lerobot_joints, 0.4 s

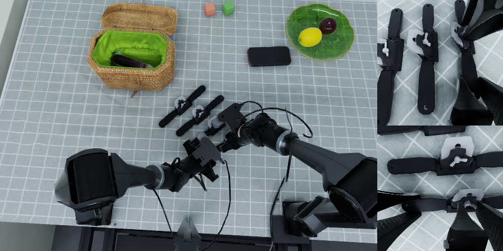R joints 39 96 -44 -1 33 0, 229 -105 33, 18 12 -98, 63 -78 2, 22. L joints -71 104 -34 -45 -23 26, 174 -37 16, 44 -52 -73, -76 -65 0, 24. Camera -4 32 878, 30 1 -95, 5 -100 0
{"right_j1.pos": 39.2, "right_j2.pos": 95.7, "right_j3.pos": -44.3, "right_j4.pos": -0.6, "right_j5.pos": 32.5, "right_j6.pos": 0.4, "right_grip.pos": 22, "left_j1.pos": -71.0, "left_j2.pos": 103.9, "left_j3.pos": -34.2, "left_j4.pos": -45.1, "left_j5.pos": -23.2, "left_j6.pos": 26.3, "left_grip.pos": 24}

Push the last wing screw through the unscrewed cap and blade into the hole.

{"right_j1.pos": 39.2, "right_j2.pos": 95.5, "right_j3.pos": -44.0, "right_j4.pos": -0.6, "right_j5.pos": 32.3, "right_j6.pos": 0.4, "right_grip.pos": 35, "left_j1.pos": -71.2, "left_j2.pos": 102.3, "left_j3.pos": -33.8, "left_j4.pos": -46.1, "left_j5.pos": -22.9, "left_j6.pos": 27.2, "left_grip.pos": 4}
